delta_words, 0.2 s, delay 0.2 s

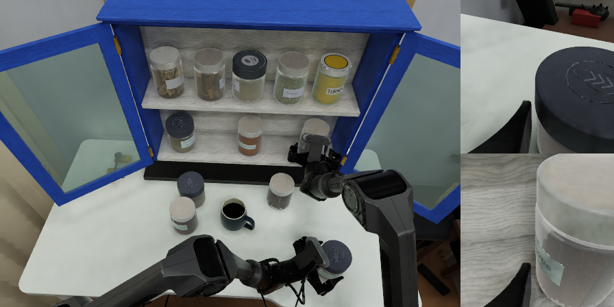R 266 767 623, 21 41 89, 97 -1 -23, 99. L 279 875 308, 88 36 32, 34 0 -94, 99. Camera 965, 0 79 62, 100 0 0

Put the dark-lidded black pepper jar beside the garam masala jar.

R left 10 up 23 near 55 tipaway 2 ccw 1 tipleft 1 open 1 L right 19 down 29 away 10 tipleft 1 open 1
